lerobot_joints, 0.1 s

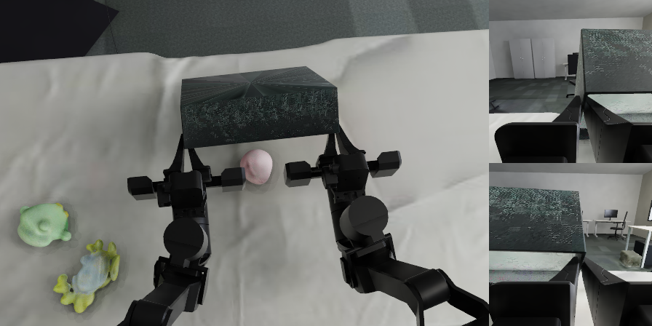R joints 15 132 61 75 15 -2, 561 -147 169, 100 0 7, 0 -100 2, 1. L joints -20 136 66 78 -19 4, 563 106 174, 99 -1 13, 0 -100 -2, 1. Camera 204 46 944, 37 -4 -93, -11 -99 0
{"right_j1.pos": 15.0, "right_j2.pos": 132.2, "right_j3.pos": 61.3, "right_j4.pos": 75.3, "right_j5.pos": 14.7, "right_j6.pos": -2.3, "right_grip.pos": 2, "left_j1.pos": -20.1, "left_j2.pos": 135.8, "left_j3.pos": 65.7, "left_j4.pos": 77.7, "left_j5.pos": -19.5, "left_j6.pos": 3.8, "left_grip.pos": 2}

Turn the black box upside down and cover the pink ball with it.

{"right_j1.pos": 15.4, "right_j2.pos": 130.1, "right_j3.pos": 58.1, "right_j4.pos": 72.7, "right_j5.pos": 15.1, "right_j6.pos": -1.1, "right_grip.pos": 0, "left_j1.pos": -20.7, "left_j2.pos": 133.7, "left_j3.pos": 62.4, "left_j4.pos": 75.1, "left_j5.pos": -20.3, "left_j6.pos": 2.3, "left_grip.pos": 0}
